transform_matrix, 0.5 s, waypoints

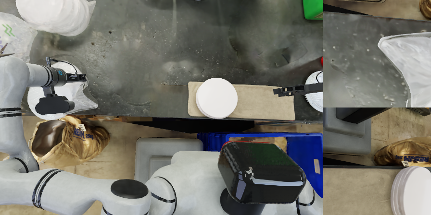R 287 -277 142, -2 65 -76, -3 76 65, 62. L 329 439 30, 25 -17 -95, -10 97 -20, 1. Camera 140 203 723, 13 -10 -99, 3 -99 10
right matrix: -0.999 -0.031 -0.024 0.287 -0.039 0.763 0.645 -0.277 -0.002 0.646 -0.764 0.142; gripper: 0.062
left matrix: -0.964 -0.103 0.245 0.329 -0.148 0.973 -0.175 0.439 -0.221 -0.205 -0.954 0.030; gripper: 0.001

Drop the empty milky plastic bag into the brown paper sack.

right matrix: -0.999 -0.031 -0.024 0.287 -0.040 0.763 0.645 -0.277 -0.002 0.646 -0.764 0.142
left matrix: -0.979 0.092 0.179 0.304 0.067 0.988 -0.141 0.458 -0.190 -0.126 -0.974 0.170; gripper: 0.000
